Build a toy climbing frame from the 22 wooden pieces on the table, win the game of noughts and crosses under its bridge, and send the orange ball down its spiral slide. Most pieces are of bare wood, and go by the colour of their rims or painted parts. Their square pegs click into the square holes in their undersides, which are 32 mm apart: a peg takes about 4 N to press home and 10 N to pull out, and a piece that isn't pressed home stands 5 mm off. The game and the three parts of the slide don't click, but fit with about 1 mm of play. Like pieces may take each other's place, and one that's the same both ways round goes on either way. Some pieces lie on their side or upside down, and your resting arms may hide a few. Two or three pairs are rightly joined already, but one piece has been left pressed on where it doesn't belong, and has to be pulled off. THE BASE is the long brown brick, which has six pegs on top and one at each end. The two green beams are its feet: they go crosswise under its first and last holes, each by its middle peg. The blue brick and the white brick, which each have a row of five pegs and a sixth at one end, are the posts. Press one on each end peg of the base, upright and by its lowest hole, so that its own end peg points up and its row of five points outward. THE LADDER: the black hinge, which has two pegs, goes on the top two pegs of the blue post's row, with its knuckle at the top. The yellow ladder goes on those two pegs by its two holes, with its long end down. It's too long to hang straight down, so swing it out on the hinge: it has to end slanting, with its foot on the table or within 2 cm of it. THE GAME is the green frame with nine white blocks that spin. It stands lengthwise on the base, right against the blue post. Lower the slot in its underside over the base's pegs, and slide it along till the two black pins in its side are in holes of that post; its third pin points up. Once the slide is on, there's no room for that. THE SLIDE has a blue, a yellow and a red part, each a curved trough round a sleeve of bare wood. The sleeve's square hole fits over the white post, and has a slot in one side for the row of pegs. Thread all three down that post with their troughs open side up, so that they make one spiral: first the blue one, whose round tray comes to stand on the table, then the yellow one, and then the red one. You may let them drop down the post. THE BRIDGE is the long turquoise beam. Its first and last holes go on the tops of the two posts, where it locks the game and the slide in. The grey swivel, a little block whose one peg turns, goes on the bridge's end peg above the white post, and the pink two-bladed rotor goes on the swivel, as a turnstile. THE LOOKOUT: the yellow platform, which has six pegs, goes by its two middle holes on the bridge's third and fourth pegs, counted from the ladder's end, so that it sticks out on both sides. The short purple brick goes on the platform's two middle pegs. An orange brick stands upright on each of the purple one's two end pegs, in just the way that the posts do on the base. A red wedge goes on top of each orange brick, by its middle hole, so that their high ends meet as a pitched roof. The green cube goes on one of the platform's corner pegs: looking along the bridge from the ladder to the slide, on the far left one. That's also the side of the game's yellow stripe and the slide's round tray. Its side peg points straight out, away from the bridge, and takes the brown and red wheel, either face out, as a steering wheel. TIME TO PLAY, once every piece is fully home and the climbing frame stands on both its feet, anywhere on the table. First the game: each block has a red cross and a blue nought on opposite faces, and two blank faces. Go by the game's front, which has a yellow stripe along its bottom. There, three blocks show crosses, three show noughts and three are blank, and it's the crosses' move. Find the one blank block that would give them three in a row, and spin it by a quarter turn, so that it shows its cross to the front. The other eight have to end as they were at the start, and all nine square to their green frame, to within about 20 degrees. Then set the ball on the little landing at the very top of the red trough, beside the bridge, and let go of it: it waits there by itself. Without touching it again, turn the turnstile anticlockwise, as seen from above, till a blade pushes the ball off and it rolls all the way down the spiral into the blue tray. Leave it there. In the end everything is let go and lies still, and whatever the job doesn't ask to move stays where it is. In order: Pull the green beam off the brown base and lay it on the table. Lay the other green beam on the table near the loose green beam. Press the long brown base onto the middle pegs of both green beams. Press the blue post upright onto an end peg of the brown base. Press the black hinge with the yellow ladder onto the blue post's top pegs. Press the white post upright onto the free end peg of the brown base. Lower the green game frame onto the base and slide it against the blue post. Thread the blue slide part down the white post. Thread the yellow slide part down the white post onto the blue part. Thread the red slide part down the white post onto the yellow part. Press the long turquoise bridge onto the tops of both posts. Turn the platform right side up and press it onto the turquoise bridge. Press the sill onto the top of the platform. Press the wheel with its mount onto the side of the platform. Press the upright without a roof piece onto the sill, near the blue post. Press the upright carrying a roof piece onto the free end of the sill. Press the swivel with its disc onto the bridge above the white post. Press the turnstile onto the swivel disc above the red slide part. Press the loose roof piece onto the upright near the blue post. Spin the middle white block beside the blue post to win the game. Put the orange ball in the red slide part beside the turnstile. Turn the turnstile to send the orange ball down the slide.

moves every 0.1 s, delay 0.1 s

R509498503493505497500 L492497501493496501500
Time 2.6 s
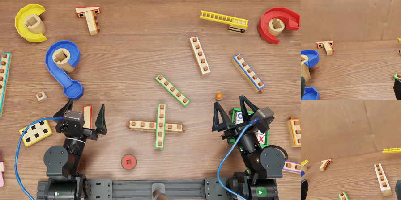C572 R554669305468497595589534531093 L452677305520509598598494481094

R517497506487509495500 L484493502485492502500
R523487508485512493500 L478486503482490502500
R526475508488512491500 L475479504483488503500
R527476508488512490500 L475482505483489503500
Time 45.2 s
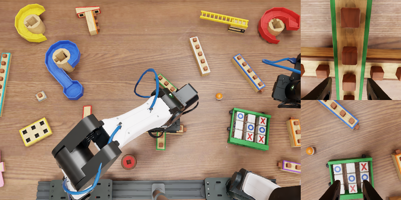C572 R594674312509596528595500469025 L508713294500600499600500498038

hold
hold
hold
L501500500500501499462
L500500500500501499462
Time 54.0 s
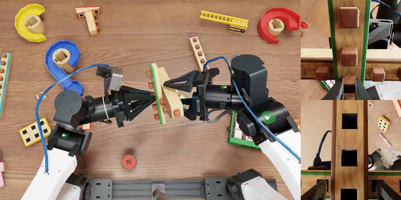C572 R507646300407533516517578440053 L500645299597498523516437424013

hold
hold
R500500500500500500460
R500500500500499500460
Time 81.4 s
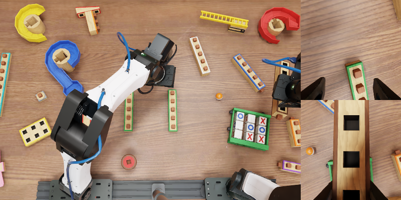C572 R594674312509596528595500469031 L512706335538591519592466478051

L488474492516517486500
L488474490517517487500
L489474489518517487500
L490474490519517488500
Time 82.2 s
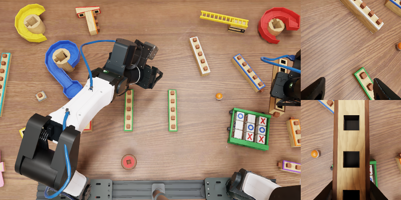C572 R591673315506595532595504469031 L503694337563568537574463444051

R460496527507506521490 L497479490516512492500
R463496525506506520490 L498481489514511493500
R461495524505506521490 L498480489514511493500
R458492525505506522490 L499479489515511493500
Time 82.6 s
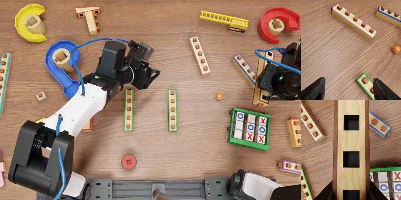C572 R580673321492592538592521466031 L501689338570558542567469433051

R461492522503505521490 L499480489514510494500
R459490521502505522490 L499479488515510494500
R457488521501505523490 L499478488516510494500
R460488518501504521490 L499480488514510494500
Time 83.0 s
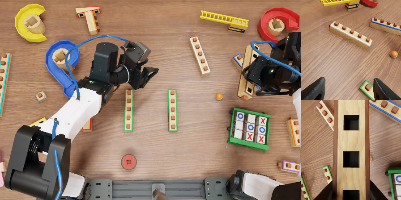C572 R569672326478588541585539463031 L500684339575547546561477424051

R458488516499503523490 L499479487515510495500
R455487515498503524490 L499479486516511495500
R459487513498502521490 L499481486514510496500
R457486510497501522490 L499480485515510496500
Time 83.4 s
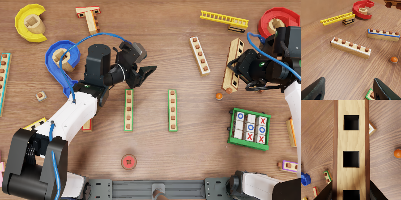C572 R557669330462583542574554461031 L499679339580535548555488417051

R455484509496501523490 L499479484517510496500
R460485509496501521490 L499482483515510496500
R458485506493500521490 L498482482515510497500
R455484504492499522490 L497482481516510497500
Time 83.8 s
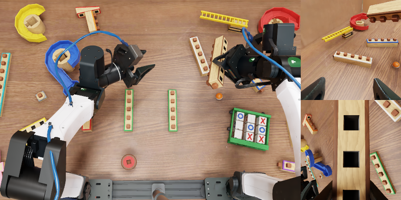C572 R545667331448576539563565458031 L498673339584524548550501413051

R460485504493499520490 L498483482514509498500
R459483500491498521490 L498484480515510499500
R457482499489498522490 L497482478518510499500
R462483499491497519490 L497485479515509499500
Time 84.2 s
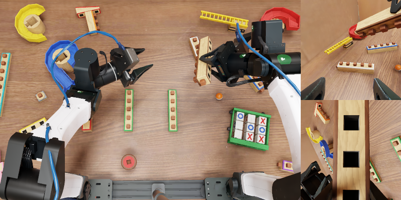C572 R534663331435568534551572453031 L496668337587515547545515412051

R460483496489497519490 L497486477516509499500
R458481494487496520490 L496485476518509500500
R464483495489496517490 L497489478514508500500
R465483492486496517490 L496488476515509501500
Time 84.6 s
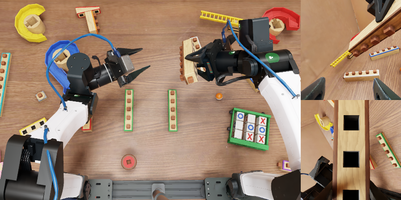C572 R523660329424560526541574447031 L495663334590506544540531414051

R463482490484495518490 L495487474518509501500
R459480488483494519490 L494487472521509502500
R463481487483493517490 L496490472519509502500
R470483488484494515490 L497494474515508503500
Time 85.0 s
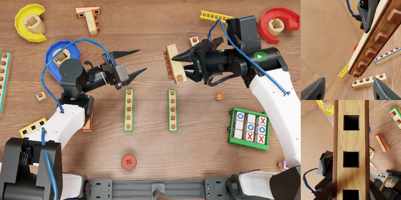C572 R513657325416551515532572438031 L492659330592498540536548420051

R480486494489496511490 L496497474515508503500
R487490497493497507490 L495496474518507503500
R492492500496497505490 L496499477513506503500
R493494501498497504490 L503503484506505502500
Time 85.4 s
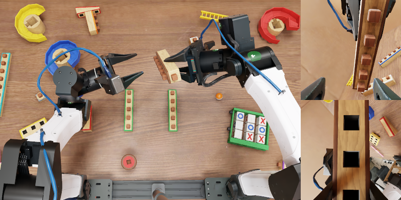C572 R508654323412546509528567432031 L491657326594493534531563429051

R493495500498497504490 L507502488503504501500
R494495500498498503490 L509502491501503501500
R495496500499498503490 L510503493
R496497500 L512503494500503501500
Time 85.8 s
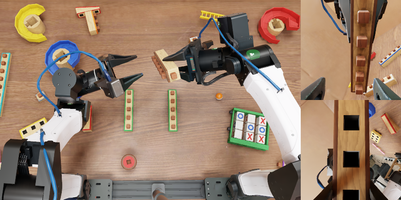C572 R507653323411544507528567431031 L491657325594493533529567431051

R498498500 L512502496
L510501498
L507501499
L505499498
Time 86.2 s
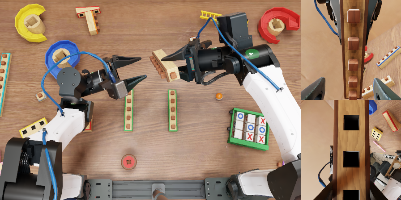C572 R506653323410543506527567431031 L493658324595494531527567431051

L504499498
L504499497
L504499497
L503499497
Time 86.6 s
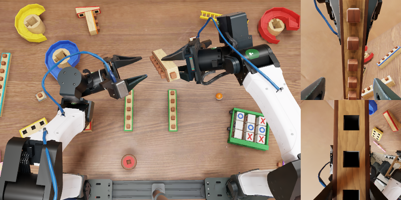C572 R506653323410542506527567431031 L494658324595494531527567431051

L502499498
L501499499
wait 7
L511499504500502500500
L519499507500504500500
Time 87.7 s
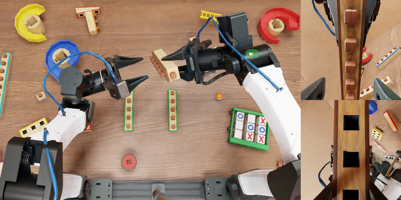C572 R506653323410542506527567431031 L495658324595494530526567430051

L518502508499504500500
L515506509
L514506508
L514504507
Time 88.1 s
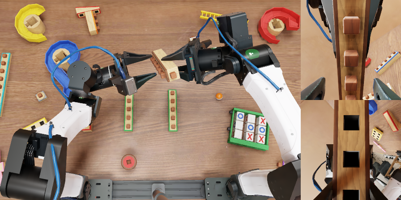C572 R506653323410542506527567431031 L501656325596493526523567430051

L509504506
L507505506
L507505507
L508505507
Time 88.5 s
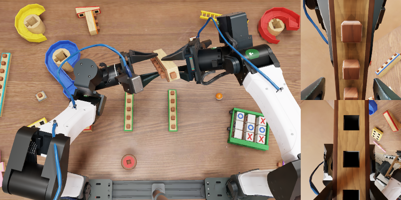C572 R506653323410542506527567431031 L505656326596493525523567430051

L508506506
L508506506
L507506506
L505506505
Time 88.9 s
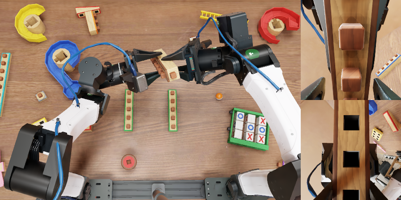C572 R506653323410543506527567431031 L507656327596493525523567430051

L502506504
L501506504
L500506503
L500506503
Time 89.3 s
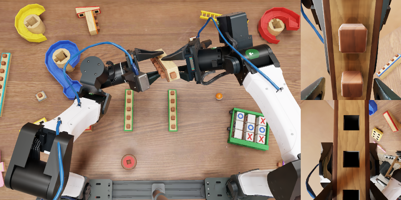C572 R506653323410543506527567431031 L508656327596493526524567430051

L500506503
L500506503
L500503502
hold
hold
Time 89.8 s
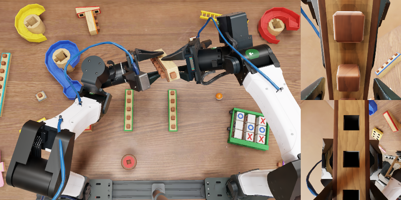C572 R506653323410543506527567431031 L508657328596494526523566429051

L500500500501500500460
L500500500500500500460
L500500500500500500469
L500500500500500500469
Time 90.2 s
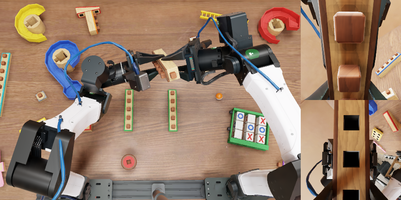C572 R506653323410543506527567431031 L508657328596494526523567429032

L500501500500500500469
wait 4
R500500500500500500521
R500500500500500500521
R500500500500500500518
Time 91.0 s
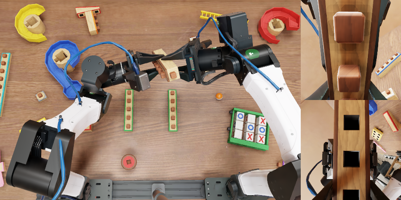C572 R506653323410543506527567431033 L508657328596494526523566429032

L499497499
L499497499
L499497499
R509496499 L500497499
R516493499 L500497499
R519489499 L500497499
